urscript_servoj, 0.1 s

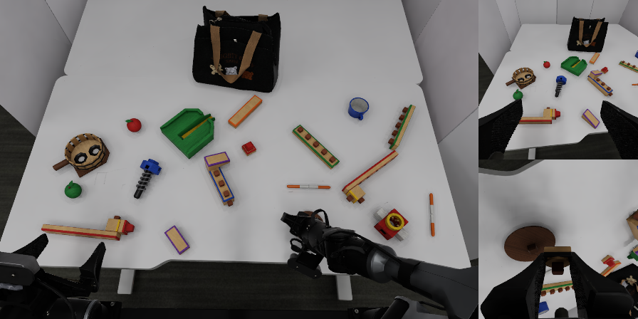R joints 42 83 -23 -61 16 -55, 217 -154 62, 45 15 -88, 32 89 32, 31. L joints -4 -1 -31 -4 62 1, 108 286 268, 87 -10 -49, -11 -99 3, 101. Camera -3 -9 848, 44 1 -90, 3 -100 0
servoj([0.7358, 1.4449, -0.4045, -1.0654, 0.2734, -0.9634]) # right
rq_move(177) # right
servoj([-0.0729, -0.0176, -0.5472, -0.0639, 1.0902, 0.0096]) # left
rq_move(0) # left

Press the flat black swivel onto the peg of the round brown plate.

servoj([0.7990, 1.4617, -0.4501, -1.0223, 0.4797, -1.1098]) # right
rq_move(192) # right
